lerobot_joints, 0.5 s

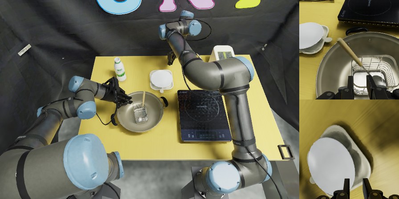R joints -75 -144 -44 -102 111 -42, 727 -146 91, -38 28 -88, 70 -54 -47, 22. L joints -72 -79 -138 -56 47 95, 401 100 153, 16 -69 -71, -97 -23 0, 23. Camera -118 -33 999, 53 2 -85, 0 -100 -2
{"right_j1.pos": -74.7, "right_j2.pos": -144.4, "right_j3.pos": -44.0, "right_j4.pos": -101.8, "right_j5.pos": 111.5, "right_j6.pos": -41.7, "right_grip.pos": 25, "left_j1.pos": -72.1, "left_j2.pos": -79.2, "left_j3.pos": -138.2, "left_j4.pos": -55.7, "left_j5.pos": 46.6, "left_j6.pos": 95.2, "left_grip.pos": 26}

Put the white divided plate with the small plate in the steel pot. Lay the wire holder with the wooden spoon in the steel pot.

{"right_j1.pos": -74.7, "right_j2.pos": -144.7, "right_j3.pos": -44.6, "right_j4.pos": -100.7, "right_j5.pos": 111.5, "right_j6.pos": -41.7, "right_grip.pos": 25, "left_j1.pos": -73.3, "left_j2.pos": -81.5, "left_j3.pos": -138.6, "left_j4.pos": -51.9, "left_j5.pos": 46.6, "left_j6.pos": 93.6, "left_grip.pos": 32}
